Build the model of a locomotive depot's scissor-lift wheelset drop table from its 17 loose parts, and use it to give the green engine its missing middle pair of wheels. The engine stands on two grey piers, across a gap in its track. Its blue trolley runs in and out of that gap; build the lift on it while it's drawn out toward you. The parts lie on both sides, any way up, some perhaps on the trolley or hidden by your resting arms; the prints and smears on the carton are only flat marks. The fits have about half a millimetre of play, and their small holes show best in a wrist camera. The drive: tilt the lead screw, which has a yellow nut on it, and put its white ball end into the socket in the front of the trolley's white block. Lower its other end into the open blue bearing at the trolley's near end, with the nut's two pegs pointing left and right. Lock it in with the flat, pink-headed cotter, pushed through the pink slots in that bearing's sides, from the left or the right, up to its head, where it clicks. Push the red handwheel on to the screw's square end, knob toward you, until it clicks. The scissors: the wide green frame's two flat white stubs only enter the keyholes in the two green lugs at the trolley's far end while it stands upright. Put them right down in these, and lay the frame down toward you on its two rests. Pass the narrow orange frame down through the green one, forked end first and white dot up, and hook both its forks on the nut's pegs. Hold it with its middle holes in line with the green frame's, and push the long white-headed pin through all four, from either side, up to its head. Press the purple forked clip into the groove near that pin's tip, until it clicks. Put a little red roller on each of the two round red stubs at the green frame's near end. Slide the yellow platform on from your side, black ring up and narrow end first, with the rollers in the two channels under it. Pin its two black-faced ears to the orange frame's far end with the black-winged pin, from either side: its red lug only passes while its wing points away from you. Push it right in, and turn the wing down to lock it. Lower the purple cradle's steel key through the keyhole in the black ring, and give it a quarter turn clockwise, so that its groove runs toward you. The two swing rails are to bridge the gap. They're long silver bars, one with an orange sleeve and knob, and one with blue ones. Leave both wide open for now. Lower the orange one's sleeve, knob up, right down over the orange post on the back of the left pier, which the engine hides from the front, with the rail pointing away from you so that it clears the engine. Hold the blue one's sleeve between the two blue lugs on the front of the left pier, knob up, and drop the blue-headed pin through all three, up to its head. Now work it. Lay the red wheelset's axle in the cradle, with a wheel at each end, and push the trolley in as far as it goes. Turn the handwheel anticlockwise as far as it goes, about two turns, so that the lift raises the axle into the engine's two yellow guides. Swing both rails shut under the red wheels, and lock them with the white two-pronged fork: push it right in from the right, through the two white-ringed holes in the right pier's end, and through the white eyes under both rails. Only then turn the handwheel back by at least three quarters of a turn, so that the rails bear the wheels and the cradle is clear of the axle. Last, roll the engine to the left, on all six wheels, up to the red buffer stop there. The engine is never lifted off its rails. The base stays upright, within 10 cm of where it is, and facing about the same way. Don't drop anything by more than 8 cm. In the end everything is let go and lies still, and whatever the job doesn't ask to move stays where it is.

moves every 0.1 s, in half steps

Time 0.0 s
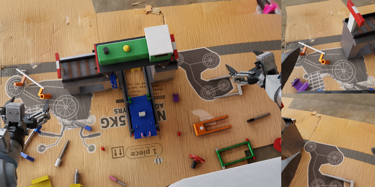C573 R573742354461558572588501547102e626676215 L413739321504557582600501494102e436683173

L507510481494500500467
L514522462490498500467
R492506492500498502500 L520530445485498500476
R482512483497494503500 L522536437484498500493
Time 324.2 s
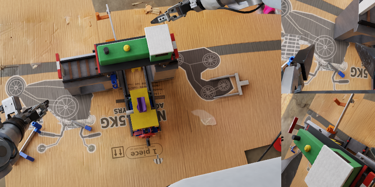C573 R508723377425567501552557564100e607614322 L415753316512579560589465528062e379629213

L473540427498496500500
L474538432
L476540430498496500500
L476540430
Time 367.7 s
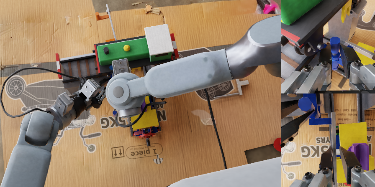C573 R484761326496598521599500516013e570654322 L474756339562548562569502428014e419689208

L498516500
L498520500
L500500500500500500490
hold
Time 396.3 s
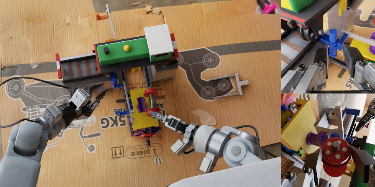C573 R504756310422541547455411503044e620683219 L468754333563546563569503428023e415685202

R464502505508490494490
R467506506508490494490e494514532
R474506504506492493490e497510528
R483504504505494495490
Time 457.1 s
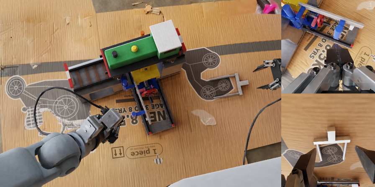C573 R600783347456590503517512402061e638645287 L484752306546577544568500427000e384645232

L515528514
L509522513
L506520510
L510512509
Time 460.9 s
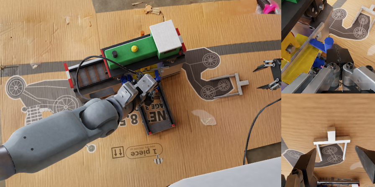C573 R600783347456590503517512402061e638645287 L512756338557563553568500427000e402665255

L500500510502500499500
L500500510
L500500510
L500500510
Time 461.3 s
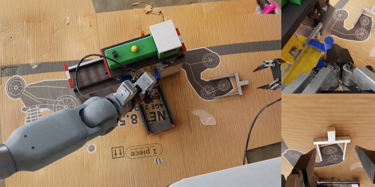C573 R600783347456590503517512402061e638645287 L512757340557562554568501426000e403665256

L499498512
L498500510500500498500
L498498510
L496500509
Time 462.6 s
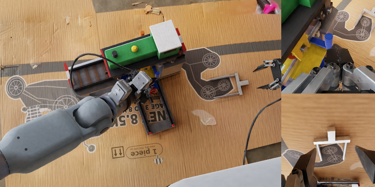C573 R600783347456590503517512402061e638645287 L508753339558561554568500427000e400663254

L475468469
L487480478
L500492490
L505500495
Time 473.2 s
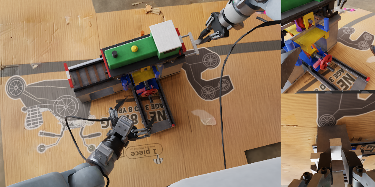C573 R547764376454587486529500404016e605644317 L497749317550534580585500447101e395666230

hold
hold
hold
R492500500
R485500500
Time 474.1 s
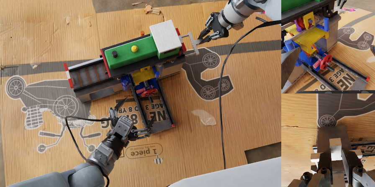C573 R547764376454588487528500404016e605644317 L497749317550534580585500447101e395666230

R487498495
R486498497
R488500499
R492502500
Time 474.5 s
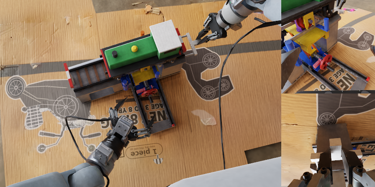C573 R546764376454588486529500404016e605643318 L497749317550534580585500447101e395666230

R496502501
R496502499
R497502497
R497500495
R497498497
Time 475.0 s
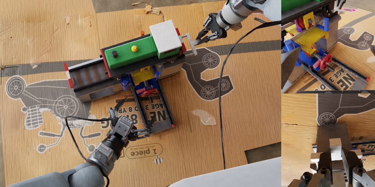C573 R546764376454588487529500404016e605643318 L497749317550534580585500447101e395666230

R494498499
R494500500
R493502502
R494502500
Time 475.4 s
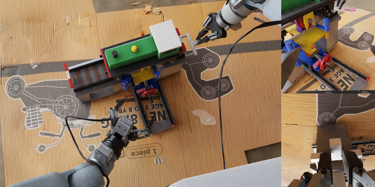C573 R545764376454588486529500404016e605643318 L497749317550534580585500447101e395666230

R494500499
R494500499
R494500499
R494500499
R494500499
R494500499
R494500499
R494500499
R494500499
R489500495
R483500494
R479500493
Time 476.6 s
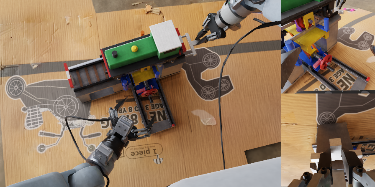C573 R545764375454588487528500404016e605643318 L497749317550534580585500447101e395666230

R483500494
R481500493
R479500493
R477500492
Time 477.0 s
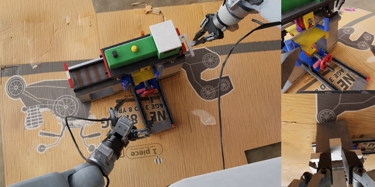C573 R543764375454588487528500404016e605643318 L497749317550534580585500447101e395666230

R481500493
R479500493
R479500493
R479500493
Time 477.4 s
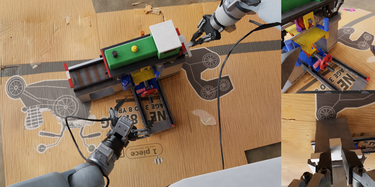C573 R540764374454588487528500404016e605643318 L497749317550534580585500447101e395666230

R481500493
R479500493
R479500493
R481500493
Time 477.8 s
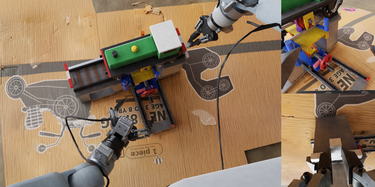C573 R538764373454588487528500404016e604643318 L497749317550534580585500447101e395666230

R481500493
R484500496
R490500498
R492500498
R492500498
R492500498
R494500499
R494500499
R494500499
R494500499
R490500498
R490500498
R487500495
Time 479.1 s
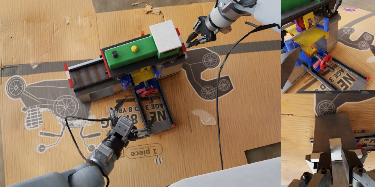C573 R537764373454588487528500404016e604643318 L497749317550534580585500447101e395666230

R485500494
R483500494
R500500500500500500490
hold
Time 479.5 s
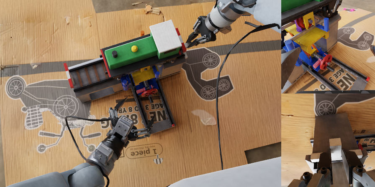C573 R537764373455588487528500404016e604643318 L497749317550534580585500447101e395666230

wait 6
R498500500500500500514
R498500500500500500510
R498500500500500500508
hold
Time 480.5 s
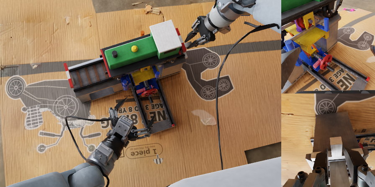C573 R536764373454588487528500404025e604643318 L497749317550534580585500447101e395666230

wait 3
R508488500
R514478503
R525458508
R531446510
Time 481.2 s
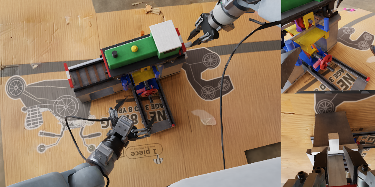C573 R539758373454588486528500404025e607640318 L497749317550534580585500447101e395666230

R520464509
R507488506
hold
hold
R508484494498506501505
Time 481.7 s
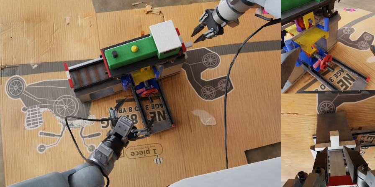C573 R541755374454588487527500404025e610637317 L497749317550534580585500447101e395666230

R514470487496512501505
R519476474491524504500
R514488462488532505500
R512504452488534505500
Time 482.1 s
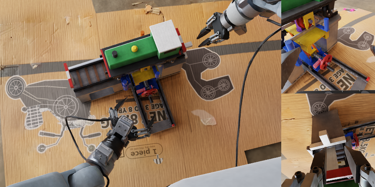C573 R545751369450586490509494401029e619635312 L497749317550534580585500447101e395666230

R509508449488532505500
R503510447486532507500
R500512451486534507500
R495518453486534505500
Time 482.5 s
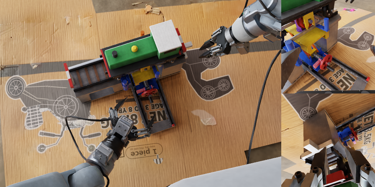C573 R545754360445583496484485402029e628636304 L497749317550534580585500447101e395666230

R491520452486534505500
R485524453486534505500
R483526452486534505500
R477530453486532505500
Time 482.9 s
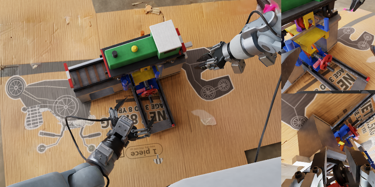C573 R542759351442581503461475411029e632639298 L497749317550534580585500447101e395666230

R475532452486532505500
R470536455486534505500
R466538456486534505500
R459542457486532505500
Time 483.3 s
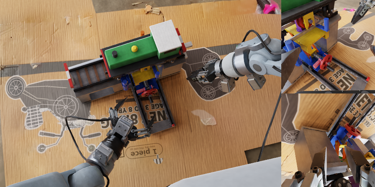C573 R536766344441580510441466427029e633644295 L497749317550534580585500447101e395666230

R451542459488532507500
R466526473493520504500
R468530473491518502500
R458536479491526504500
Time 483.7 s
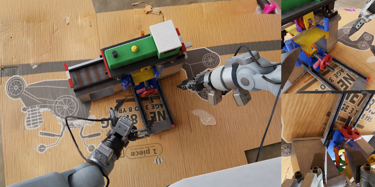C573 R528773339441579516430460441029e631651294 L497749317550534580585500447101e395666230

R461532474493520504500
R466534473491520504500
R460536480491524504500
R457536475491520504500
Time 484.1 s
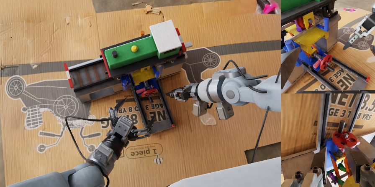C573 R520779333441579520424454455029e626659293 L497749317550534580585500447101e395666230

R469532482493518502500e481542485
R477526492496516501500e483536485
R478522490496514501500
R481518493496512501500
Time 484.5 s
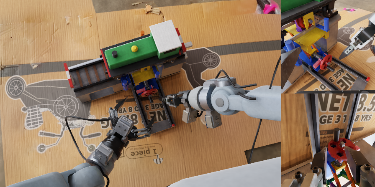C573 R514784330443579523420452464029e623665291 L497749317550534580585500447101e395666230

R487516495498508501500
R496510499
R498510500498504500500
R496510501498506500500
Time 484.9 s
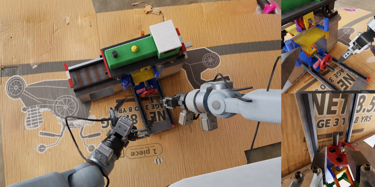C573 R512786329443579523419451468029e621668290 L497749317550534580585500447101e395666230

R490510500498508500500
R490510498498508500500
R492510498498506501500
R498508500
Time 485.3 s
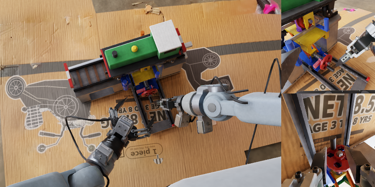C573 R510788328443579524418450472029e619670290 L497749317550534580585500447101e395666230

R501504502
R501500504
hold
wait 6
R492514506
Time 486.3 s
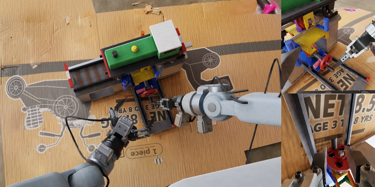C573 R510788329444579525418450472029e619670290 L497749317550534580585500447101e395666230

R485524511
R483524508
R490520508
R492516506
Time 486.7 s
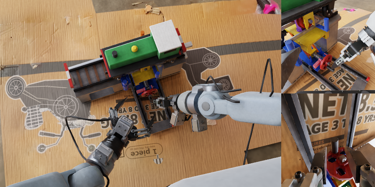C573 R507792331444579525418450472029e615673291 L497749317550534580585500447101e395666230

R493514504
R493514502
R496510501
R496508501
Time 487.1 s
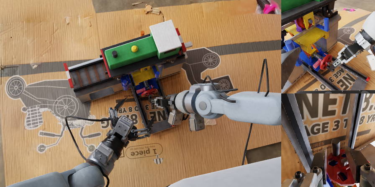C573 R506794332444579525418450473029e612674291 L497749317550534580585500447101e395666230

R494510500
R494510500
R499506498500498498470
R500502498500498498470
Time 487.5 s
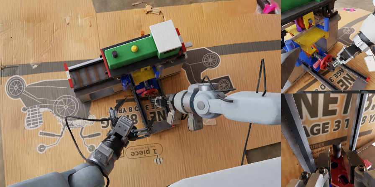C573 R505796332444579525418450472015e611675291 L497749317550534580585500447101e395666230

R499500496500500500481
R501502496500500500489
R501502496500498500489
R500500498500498500489
hold
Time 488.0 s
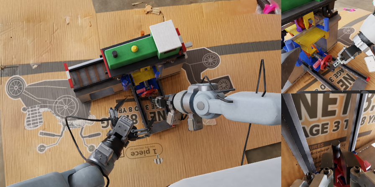C573 R505796332444579525418450472011e611675291 L497749317550534580585500447101e395666230

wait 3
R493500496
R485498494
R479498493
R477496492
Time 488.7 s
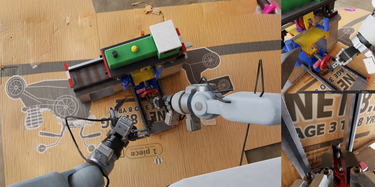C573 R503795332444579525418451472011e610676292 L497749317550534580585500447101e395666230

R483496494
R482494491
R478490490
R478484490
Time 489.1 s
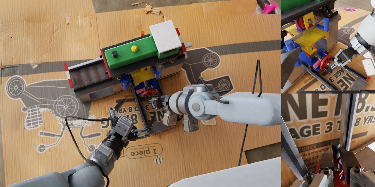C573 R501795331445579526417451472011e609676292 L497749317550534580585500447101e395666230

R480480491
R484478492
R489478493
R495476497
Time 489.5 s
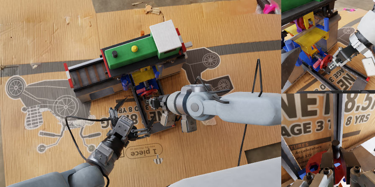C573 R499791330444579525418451471011e610675292 L497749317550534580585500447101e395666230

R500478498
R502484500
R506486501
R510484502
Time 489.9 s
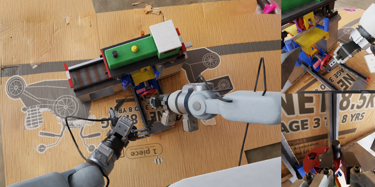C573 R500788330443579525418450471011e612674292 L497749317550534580585500447101e395666230

R509486504
R513490505
R517490506
R517490506
